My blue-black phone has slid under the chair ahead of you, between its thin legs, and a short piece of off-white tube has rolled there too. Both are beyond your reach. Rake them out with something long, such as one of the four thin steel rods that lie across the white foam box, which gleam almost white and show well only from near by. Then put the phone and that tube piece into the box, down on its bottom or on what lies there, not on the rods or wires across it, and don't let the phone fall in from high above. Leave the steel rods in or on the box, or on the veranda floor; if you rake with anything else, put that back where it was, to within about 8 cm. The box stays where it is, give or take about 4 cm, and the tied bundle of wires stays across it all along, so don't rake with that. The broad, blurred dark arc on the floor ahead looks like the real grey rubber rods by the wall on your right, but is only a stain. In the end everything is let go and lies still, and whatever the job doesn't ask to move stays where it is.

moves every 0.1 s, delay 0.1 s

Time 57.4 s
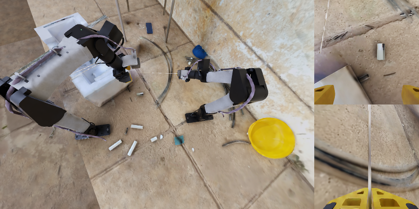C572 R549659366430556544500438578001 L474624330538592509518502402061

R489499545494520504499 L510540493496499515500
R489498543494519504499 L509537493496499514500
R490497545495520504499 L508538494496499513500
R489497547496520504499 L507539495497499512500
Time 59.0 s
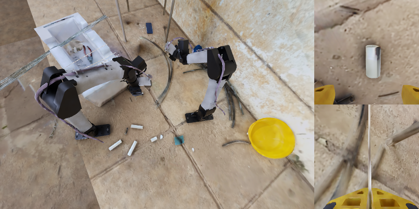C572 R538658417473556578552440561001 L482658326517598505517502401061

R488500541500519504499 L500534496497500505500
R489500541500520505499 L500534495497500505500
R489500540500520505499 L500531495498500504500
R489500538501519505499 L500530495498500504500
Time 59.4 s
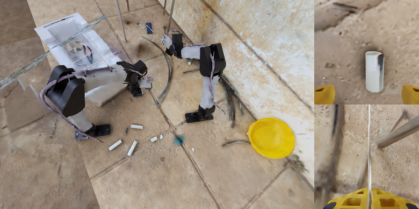C572 R536658430487557581562441551001 L482666326517599504517502401061

R490501525502514504499 L499524495498500504500
R491502521502512504499 L499521495498500504500
R491503520501511503499 L500518495498500504500
R489503520501510503499 L500518495498500504500
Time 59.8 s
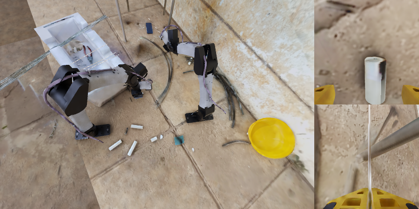C572 R535658438497556583568441543001 L482669326517599504517502401061

R489503517501509504499 L499519495498499504500
R489503513501507504499 L499518495498499504500
R489503512501507504499 L499517495497500505500
R489504511501506503499 L499516495498500505500
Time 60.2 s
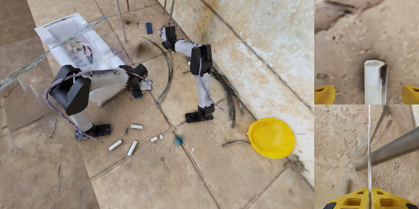C572 R534657443502556583571441538001 L483671326516599504517501401061

R488505510501506503499 L500516496498500504500
R489506510500506503499 L500514496498500504500
R489506507500505503499 L500514496498500504500
R490505505501503503499 L499514496498500504500
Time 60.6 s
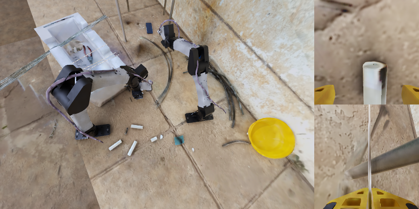C572 R534657445505556583572441535001 L483672325516599504517501401061

R490505502501502503499 L500512497499500503500
R490505501501502503499 L500512496499500503500
R490505501501502503499 L499512496498500503500
R490506501501502503499 L498510496498500503500
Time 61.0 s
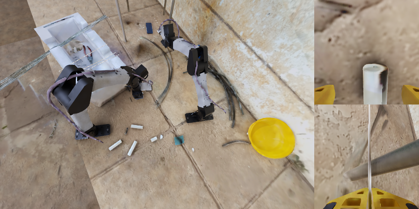C572 R533657446506556583573441534001 L483673325515599503516501401061

R491505501 L498506498
R495504501 L499502499
hold
hold
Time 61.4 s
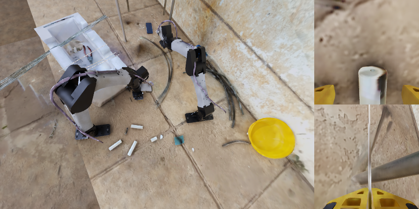C572 R531659446506556583575443533001 L483675325513599502517500401061

hold
hold
hold
hold
R501511500496502498499 L500501499500500500460
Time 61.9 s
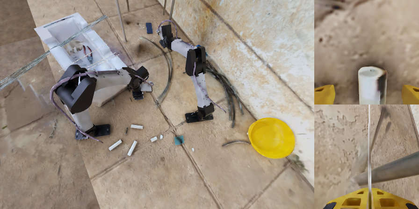C572 R531659446506555583575443532001 L483675325513599502517500401061

R501521500492505497499 L500501499500500501460
R501529500491507497499 L500500500500500500460
R499531500492508497499 L501499501500500500478
R497524500496506498499 L500500500500500500479
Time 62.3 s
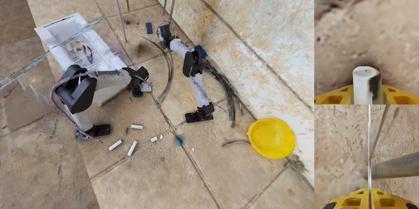C572 R532667446514565575574443535001 L482675324513599502517500401022

R496517501500503500499 L501499501500500500479
R497507501501499500499 L500500501500500500479
R498505502500496500499 L501499501
R499507502499494499499 L499485500500497500490
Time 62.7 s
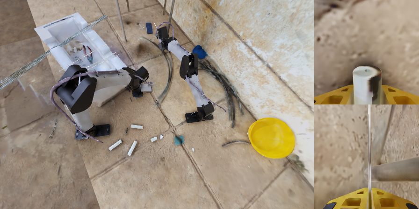C572 R531669447515563576575443532001 L482675324513599502517500401022

R498509501498491499499 L497470499500495500490
R496507500497491499499 L499464501502495498490
R498502500497490499499 L506451507505489495490
R499497502498488499499 L511438510508484492490
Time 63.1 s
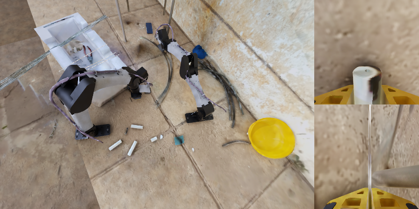C572 R530672447513563577573442536001 L479672321507600497522495403021

R499498502498488499499 L513444512508485492490
R500495500497487498499 L512443510508483491490
R500495500497485498499 L509443507507480493490
R499495499497486499499 L508449506507483493490
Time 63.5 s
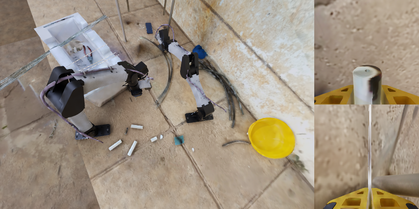C572 R530673449507563578570441541001 L479660320508600499538496407021

R498496498497484499499 L510443508508481492490
R496496497497482499499 L508440507507479493490
R496495496497483498499 L508447507507482493490
R498495496497482498499 L507444508508481492490
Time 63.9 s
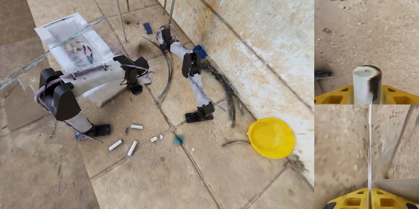C572 R531673450501563578566442547001 L480650320509600503552498414021

R499495496497481498499 L503441506507478492490
R500495495497483498499 L503449506508483492490
R501495495498482498499 L501447509509481492490
R503495495498481498499 L495446508508479494490
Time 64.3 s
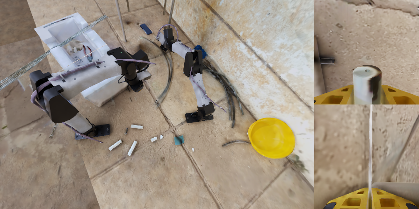C572 R530673450491564576559442556001 L480639320509599506568499427021

R505495495498479497499 L488444513510475494490
R506495495498479497499 L483445517511473494490
R507495495498479496499 L475449521512473495490
R508495495498480496499 L467454526513473496490
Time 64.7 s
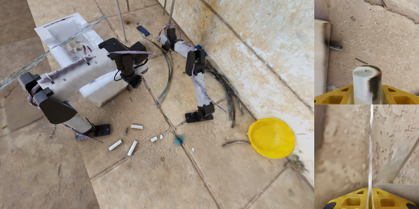C572 R530673449480566572549443566001 L476628322505599511583502444021

R508494495499484496499 L473463522512480497490
R508494496500486496499 L470469522512482498490
R508494496500486496499 L467473524511484498490
R508493496500486497499 L461473526512483499490
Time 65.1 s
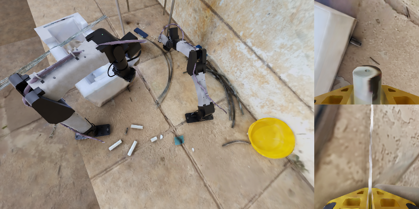C572 R530673449473567569542443571001 L469625327501599517591506459021

R508494496500486497499 L458475526512484500490
R507493496500486497499 L458477525512484501490
R506493496500486497499 L457480526512485501490
R505493496501489497499 L468482519511489501490
